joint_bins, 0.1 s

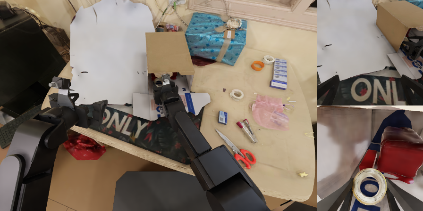R joints -11 -6 24 -71 0 -6 6, 622 21 48, 92 31 -23, 32 -95 0, 50. L joints -16 -18 8 126 24 -10 -51, 455 242 172, 84 -22 -50, -25 -97 0, 99. Torso joints 58. Base. Camera 218 27 552, 49 0 -87, 0 -100 0

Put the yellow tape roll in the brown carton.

128 128 128 128 128 128 128 33 128 128 128 128 128 128 128 252 128 128 128 128
